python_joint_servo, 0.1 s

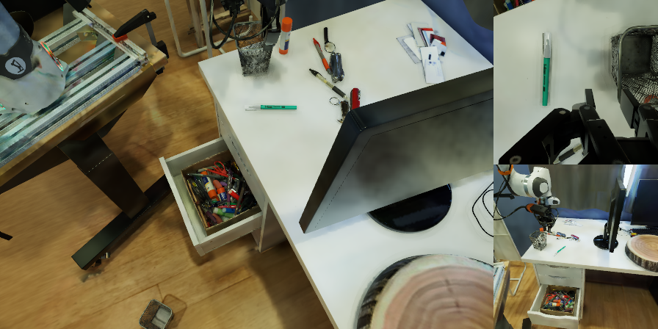R joints 34 20 17 -128 -8 146 11, 426 -331 152, 0 4 -100, 69 72 3, 33. Camera -42 -685 662, 34 31 -89, 66 -75 0
arm.servo_j([0.599, 0.353, 0.291, -2.238, -0.135, 2.553, 0.192])
arm.gripper.move(0.033)

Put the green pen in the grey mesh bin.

arm.servo_j([0.566, 0.539, 0.241, -1.919, -0.125, 2.234, 0.135])
arm.gripper.move(0.032)
